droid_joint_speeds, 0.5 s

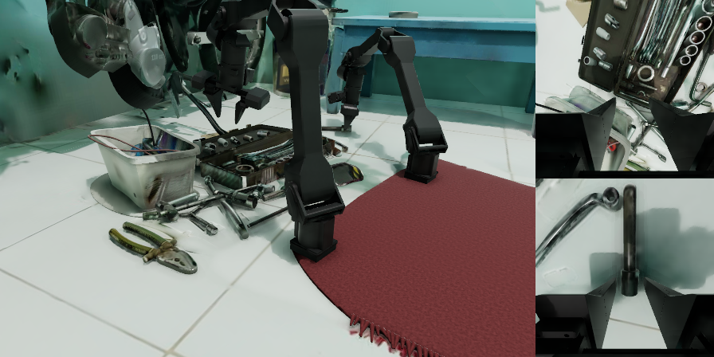R joints -34 132 107 -61 -5 -66, 390 -469 28, 9 4 -99, 54 -84 2, 40. L joints -18 100 90 -63 0 51, 368 114 169, 27 -8 -96, -90 -37 -22, 47. Camera -348 712 409, 64 -66 -40, -72 -70 0

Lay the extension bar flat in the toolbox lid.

[0.01, 0.02, -0.05, 0.07, 0.00, 0.00, 0.57, 0.00, 0.00, 0.00, 0.00, 0.00, 0.00, 0.44]
